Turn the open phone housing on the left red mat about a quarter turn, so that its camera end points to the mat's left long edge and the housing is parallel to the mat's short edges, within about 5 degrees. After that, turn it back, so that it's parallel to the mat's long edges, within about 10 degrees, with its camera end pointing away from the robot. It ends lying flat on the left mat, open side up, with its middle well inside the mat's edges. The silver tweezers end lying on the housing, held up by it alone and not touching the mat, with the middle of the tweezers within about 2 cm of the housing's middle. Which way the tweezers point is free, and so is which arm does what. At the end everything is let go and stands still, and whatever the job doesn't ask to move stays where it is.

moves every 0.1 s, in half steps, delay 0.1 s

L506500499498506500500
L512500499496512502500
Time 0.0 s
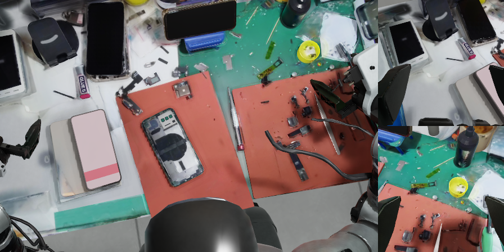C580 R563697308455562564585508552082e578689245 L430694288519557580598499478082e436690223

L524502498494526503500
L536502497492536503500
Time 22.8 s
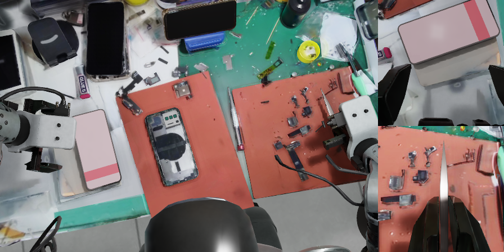C580 R570719290479577560595501532008e580693225 L447707278538593496492499400081e432653234

R498494502
R498494502
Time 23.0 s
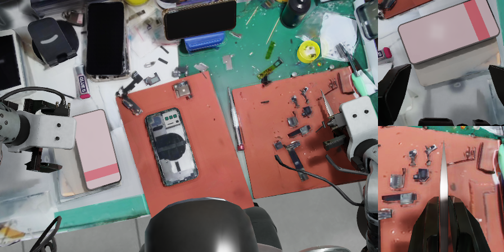C580 R570719289479578559595501531008e580693225 L447707278538593496492499400081e432653234

R500494504
R500494504
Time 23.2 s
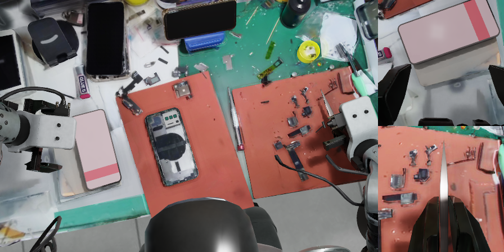C580 R570719289479578559595501531008e580693225 L447707278538593496492499400081e432653234

R500496504
R500496504
R500494504
R500496504
R500496504
R500496504
R489494505502494500493
R481494506502488500493
R457494506500474500493
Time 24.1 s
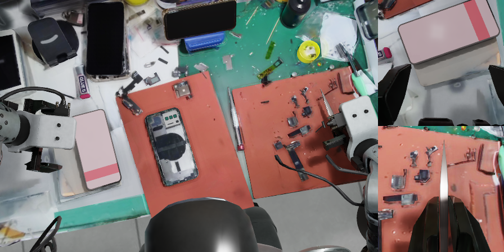C580 R569718290478578559594501533008e580692225 L447707278538593496492499400081e432653234

R439494504500464500493
R427494503500456500493
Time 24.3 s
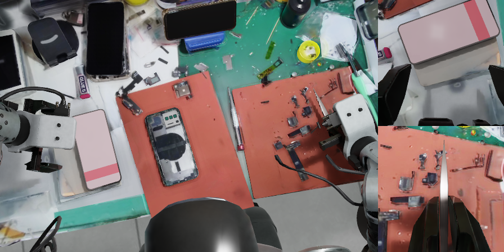C580 R565718290474578557592501540008e581692226 L447707278538593496492499400081e432653234

R422494501502454502493
R420494499502454502493
